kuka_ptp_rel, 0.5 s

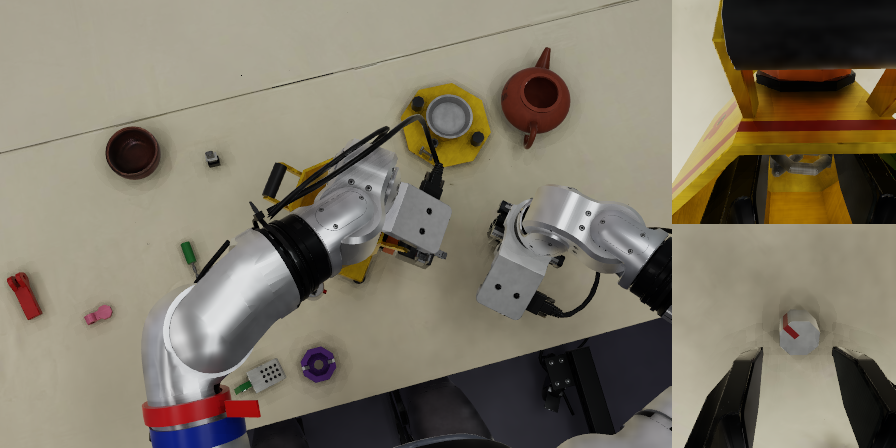R joints -51 -75 57 -11 -17 -13 74, 237 -198 37, 0 0 -100, 63 77 0, 40. L joints -111 18 -97 21 -28 32 -71, 294 -22 100, 0 0 -100, -83 55 0, 33. Camera 139 34 833, 21 -5 -98, -22 -97 0

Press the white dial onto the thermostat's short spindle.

R: PTP_REL {A1 1.09, A2 1.96, A3 1.19, A4 2.01, A5 -2.36, A6 -0.09, A7 -2.05}
R: GRIP(39.7)
L: GRIP(0.0)
